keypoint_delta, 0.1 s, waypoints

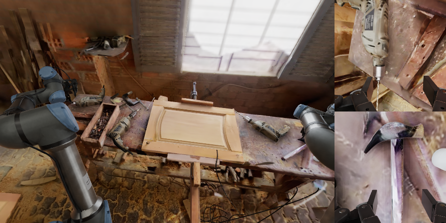R 912 907 655, 1 100 0, 46 0 -89, 62. L -618 812 911, -6 91 41, 24 41 -88, 69. Camera 995, 2 71 70, 100 -3 0

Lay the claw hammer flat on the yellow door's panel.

R500508500502500496498500504 L499500499503501496501498504
